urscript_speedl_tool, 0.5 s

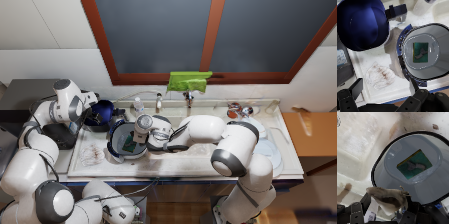R -179 1080 556, -20 92 34, -83 2 -55, 64. L -432 951 548, 2 100 7, 96 0 -27, 86. Camera 1277, 0 84 54, 100 0 0

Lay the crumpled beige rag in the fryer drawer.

speedl(in_tool([-0.030, 0.086, 0.051, -0.05, 0.04, -0.05]), a=5) # right
rq_move(185) # right
speedl(in_tool([0.000, 0.000, 0.000, 0.00, 0.00, 0.00]), a=5) # left
rq_move(8) # left
